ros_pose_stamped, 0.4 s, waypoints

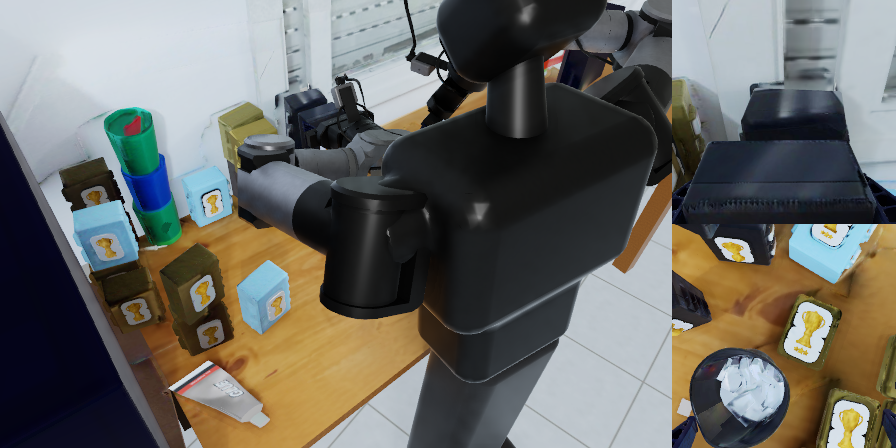R 384 -193 258, 41 22 -88, 46 -89 0, 103. L 524 -12 258, 98 0 -19, 0 -100 1, 90. Camera -360 473 992, 59 -35 -73, -50 -86 0
right_pose: {position: {x: 0.3843, y: -0.1930, z: 0.2577}, orientation: {x: -0.943, y: -0.229, z: -0.234, w: 0.058}}
right_gripper: {position: 0.1034}
left_pose: {position: {x: 0.5239, y: -0.0121, z: 0.2581}, orientation: {x: 0.772, y: 0.003, z: 0.636, w: 0.002}}
left_gripper: {position: 0.0901}

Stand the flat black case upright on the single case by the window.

right_pose: {position: {x: 0.3844, y: -0.1931, z: 0.2577}, orientation: {x: -0.943, y: -0.229, z: -0.234, w: 0.058}}
left_pose: {position: {x: 0.5450, y: -0.0401, z: 0.2471}, orientation: {x: 0.725, y: -0.005, z: 0.689, w: 0.006}}
left_gripper: {position: 0.0501}
